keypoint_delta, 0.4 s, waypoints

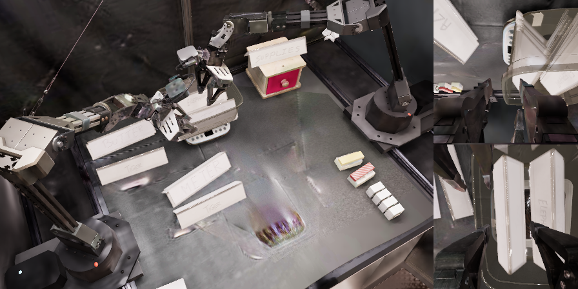R -35 782 704, -33 89 -31, -42 15 89, 52. L -73 808 627, 66 70 28, -40 1 91, 34. Camera 928, 0 82 57, 100 0 0

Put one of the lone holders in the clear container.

R550485506446479507460467475 L486459485499483523505493517
